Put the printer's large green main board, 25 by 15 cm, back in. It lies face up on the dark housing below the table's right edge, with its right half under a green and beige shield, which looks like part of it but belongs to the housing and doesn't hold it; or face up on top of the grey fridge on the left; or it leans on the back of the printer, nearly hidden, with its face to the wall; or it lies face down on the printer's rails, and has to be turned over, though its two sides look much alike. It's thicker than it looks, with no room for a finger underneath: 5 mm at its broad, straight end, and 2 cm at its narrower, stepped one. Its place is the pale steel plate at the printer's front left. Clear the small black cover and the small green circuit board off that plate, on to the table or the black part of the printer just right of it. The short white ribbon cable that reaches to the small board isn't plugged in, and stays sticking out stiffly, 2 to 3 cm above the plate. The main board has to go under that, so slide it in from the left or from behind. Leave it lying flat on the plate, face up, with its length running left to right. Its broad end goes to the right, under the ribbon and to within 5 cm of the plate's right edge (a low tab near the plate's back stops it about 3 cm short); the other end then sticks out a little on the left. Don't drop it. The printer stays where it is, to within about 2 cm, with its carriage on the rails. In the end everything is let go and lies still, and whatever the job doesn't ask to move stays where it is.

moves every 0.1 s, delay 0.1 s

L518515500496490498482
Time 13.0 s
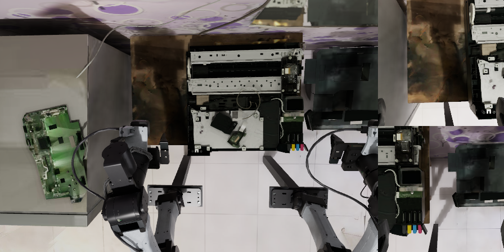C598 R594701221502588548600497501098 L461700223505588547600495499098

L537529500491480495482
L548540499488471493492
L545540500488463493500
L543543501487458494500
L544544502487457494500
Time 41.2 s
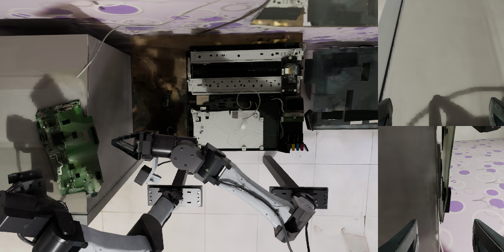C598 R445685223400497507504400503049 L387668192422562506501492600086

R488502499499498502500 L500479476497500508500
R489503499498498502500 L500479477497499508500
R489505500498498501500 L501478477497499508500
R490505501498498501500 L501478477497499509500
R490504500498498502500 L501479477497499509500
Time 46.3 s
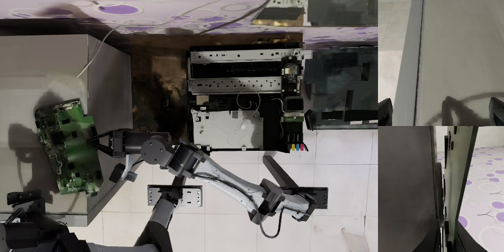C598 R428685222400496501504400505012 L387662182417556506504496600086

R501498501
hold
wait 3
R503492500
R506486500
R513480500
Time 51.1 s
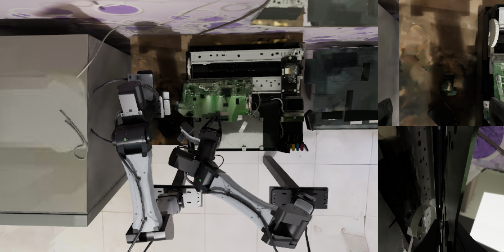C598 R512744232526538589497408540012 L460725250503593536600495505086

hold
L500498501
L500498501
L500497502
L500497502
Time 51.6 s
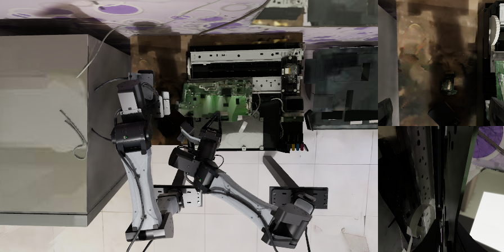C598 R512744232526538589497408540012 L460726251504594535600495503086

L500498501
hold
hold
R501510498502498501490
R503519496505496502490
R507524493507496498490
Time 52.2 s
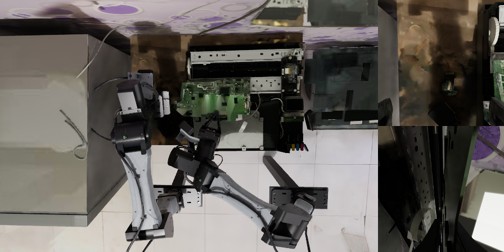C598 R511744232525537590500408538012 L460725251504594535600495503086

R511521490507497493490
R509514491509499493490
R509514491511500493490
R510512493507501492527
R512513494502501490527
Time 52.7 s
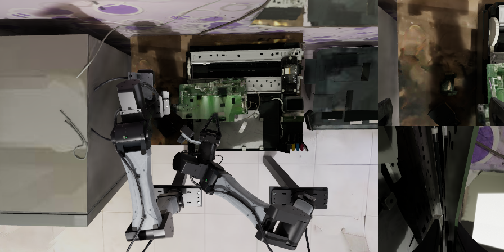C598 R510750231520524595505403524015 L460725251504594535600495503086

R510513495499500491519
R508515495498499492500
R507516496497499493500
R507515496497499494500
R506515498493499497500
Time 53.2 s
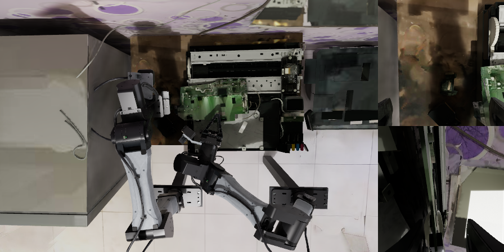C598 R512751231522521595501402521038 L460725251504594535600495503086

R504513500489499500500
R501511503486500505500
R496507507486501512500
R492503510486502516500
R494503511485502517500
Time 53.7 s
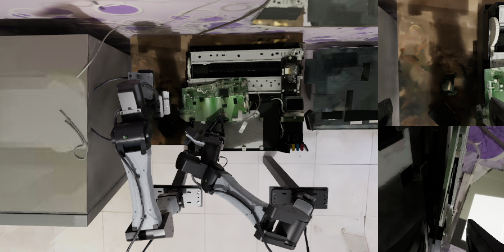C598 R515755229523532592493406534038 L460725251504594535600495503086

R494503511484502517500
R495502510484502516500
R493500502488502515500
R492500495491502513500
R491499490494501511500
